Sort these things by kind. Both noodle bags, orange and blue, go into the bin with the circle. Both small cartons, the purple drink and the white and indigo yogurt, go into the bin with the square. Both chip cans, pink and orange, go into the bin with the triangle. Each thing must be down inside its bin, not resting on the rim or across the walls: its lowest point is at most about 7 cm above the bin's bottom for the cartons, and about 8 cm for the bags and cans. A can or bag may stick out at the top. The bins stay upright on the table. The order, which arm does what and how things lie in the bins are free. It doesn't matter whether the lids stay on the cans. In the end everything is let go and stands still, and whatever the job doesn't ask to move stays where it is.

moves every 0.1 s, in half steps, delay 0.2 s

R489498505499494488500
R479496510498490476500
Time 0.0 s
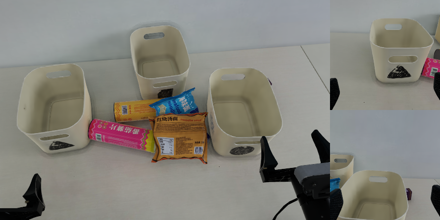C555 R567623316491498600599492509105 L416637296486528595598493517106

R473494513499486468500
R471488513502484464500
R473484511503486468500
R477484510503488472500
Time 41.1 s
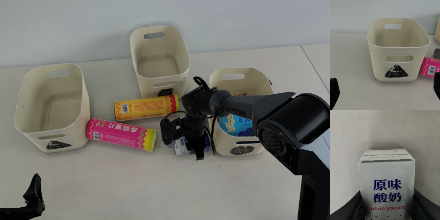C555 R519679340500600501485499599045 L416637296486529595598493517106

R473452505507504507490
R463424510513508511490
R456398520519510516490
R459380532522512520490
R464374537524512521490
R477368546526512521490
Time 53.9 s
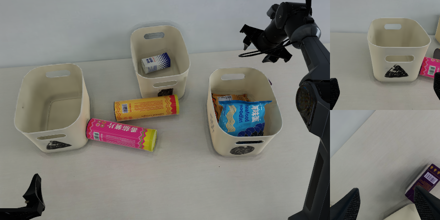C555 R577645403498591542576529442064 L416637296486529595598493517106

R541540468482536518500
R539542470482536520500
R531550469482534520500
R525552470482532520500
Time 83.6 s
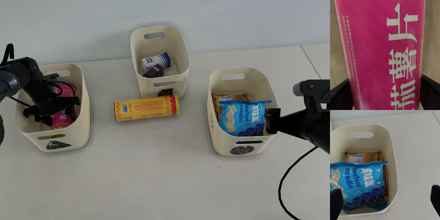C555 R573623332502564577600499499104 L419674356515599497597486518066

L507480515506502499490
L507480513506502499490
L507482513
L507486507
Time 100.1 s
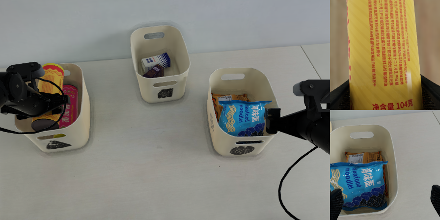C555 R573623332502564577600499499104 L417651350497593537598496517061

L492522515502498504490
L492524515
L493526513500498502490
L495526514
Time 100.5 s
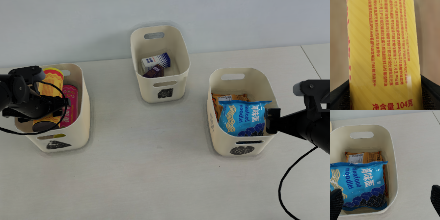C555 R573623332502564577600499499104 L416654350496594535598497520061

L495524514500500502490
L494520516
L495516514
L494510516
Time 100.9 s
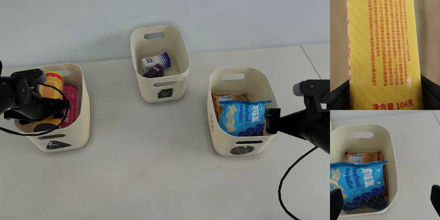C555 R573623332502564577600499499104 L416657350495594533598498520061

L497508514
L497506514
L497506514
L497508514
L497506512
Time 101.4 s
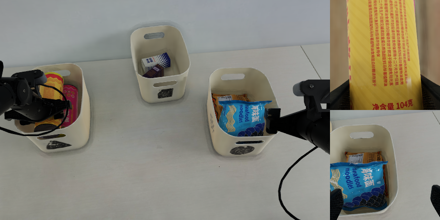C555 R573623332502564577600499499104 L416657350495594533598498521061

L499502508
L500500504
hold
hold
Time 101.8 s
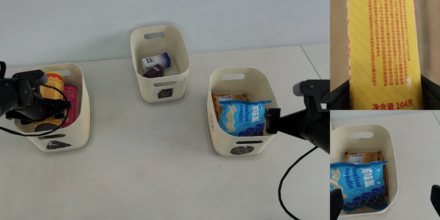C555 R573623332502564577600499499104 L415658351495594534598498520061

hold
hold
L500498500500500500520
L500498500500500500520
L500498500500500500516
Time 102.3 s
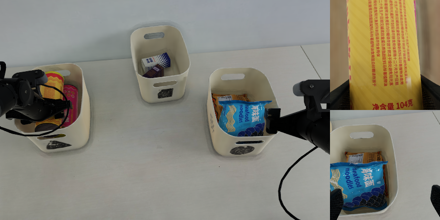C555 R573623332502564577600499499104 L415658351495594534598498520063

hold
hold
hold
hold
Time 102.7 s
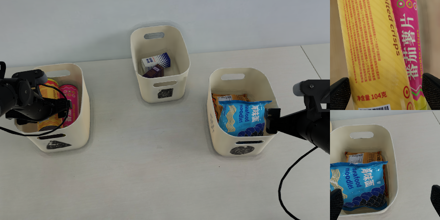C555 R573623332502564577600499499104 L415658352494594534598498520080

hold
hold
hold
hold
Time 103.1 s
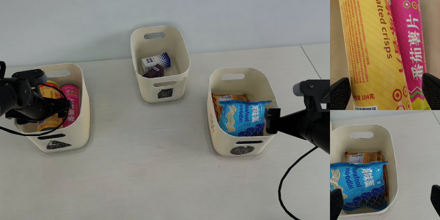C555 R573623332502564577600499499104 L415658352494594535598498520080

L502482496502500500500
L503462492506500501500
L500436484510498501500
L498420478514498501500
L492416461516496500500
L485420446518496502500
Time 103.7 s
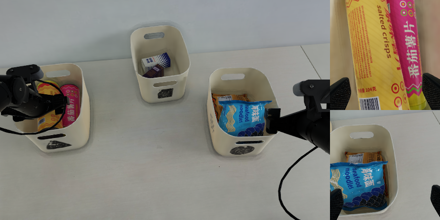C555 R573623332502564577600499499104 L415649351494591541598497521080

L480428422520494502500
L475434405520492502500
L478448403520492502510
L481462412520494502510
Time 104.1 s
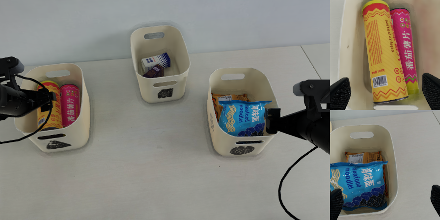C555 R573623332502564577600499499104 L412634341491585552597495524080

L486472420518496502505
L489480427520496502515
L493486433520496502515
L496490441518496502507
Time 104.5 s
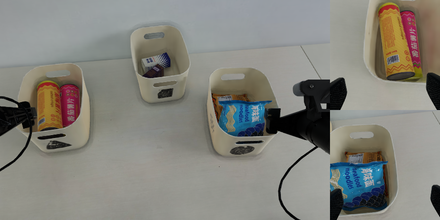C555 R573623332502564577600499499104 L409626326488579561596494527097

L497494451514496501500
L497496466510496501500
L497500474508498503500
L496502476508498503500
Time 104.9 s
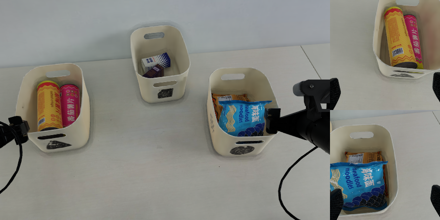C555 R573623332502564577600499499104 L408624318485573567596493529103

L496502478508498503500
L498502482506498501500
L498502484506498501500
L498502484506498501500
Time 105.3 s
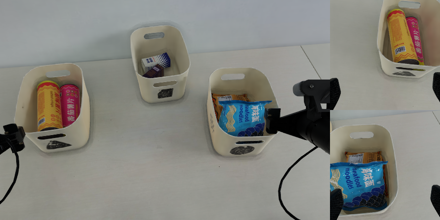C555 R573623332502564577600499499104 L408623314483570570595493530103

L500504484506498501500
L501504488
L501506494
L500506498
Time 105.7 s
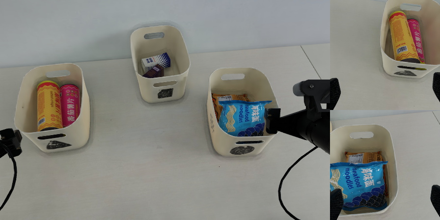C555 R573623332502564577600499499104 L407622311482568571595492531103

L500508500
L500508500
L500508500
L500506500
